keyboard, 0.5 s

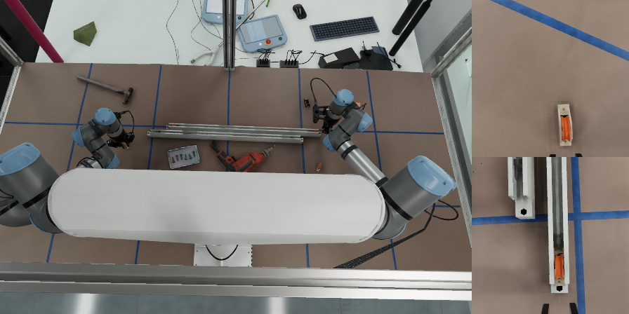R 486 1522 753, 0 100 0, 4 0 100, 22. L -532 1548 665, 0 100 0, 92 0 39, 22. Camera 1598, 2 93 36, 100 -2 0

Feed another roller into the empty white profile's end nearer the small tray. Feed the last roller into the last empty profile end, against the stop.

R> a3 r1 s32 q14 l1 L> x1
